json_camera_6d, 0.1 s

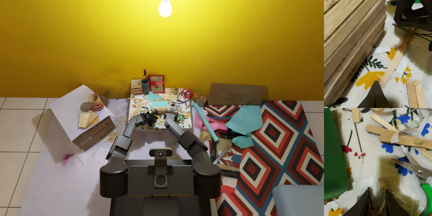R 73 62 1456, 8 4 100, 98 19 -9, 19. L -42 81 1451, 63 -1 77, 50 77 -40, 0. Camera 1321, 1 -49 -87
{"right": {"position": [0.073, 0.062, 1.456], "rotation": [0.188, -0.982, 0.028, 0.979, 0.185, -0.088], "gripper": 0.019}, "left": {"position": [-0.042, 0.081, 1.451], "rotation": [0.587, -0.644, -0.491, 0.504, 0.765, -0.401], "gripper": 0.000}}

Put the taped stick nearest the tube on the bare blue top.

{"right": {"position": [0.076, 0.069, 1.461], "rotation": [0.193, -0.980, 0.049, 0.977, 0.188, -0.099], "gripper": 0.018}, "left": {"position": [-0.025, 0.090, 1.452], "rotation": [0.590, -0.641, -0.491, 0.484, 0.767, -0.420], "gripper": 0.000}}
